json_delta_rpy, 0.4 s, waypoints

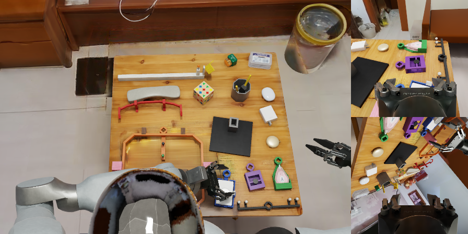R 376 -452 227, 55 77 -33, -55 63 55, 61. L 307 -219 62, 20 -74 -64, -98 -20 -8, 84. Camera -64 -32 1318, 44 0 -90, 0 -100 0

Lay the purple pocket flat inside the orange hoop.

{"right": {"position": {"x": 0.6, "y": 0.1, "z": -0.9}, "rotation": {"roll": -0.2, "pitch": 0.0, "yaw": 0.1}, "grip": 0.62}, "left": {"position": {"x": 5.1, "y": -35.0, "z": -20.0}, "rotation": {"roll": -0.6, "pitch": 3.4, "yaw": 1.0}, "grip": 0.75}}
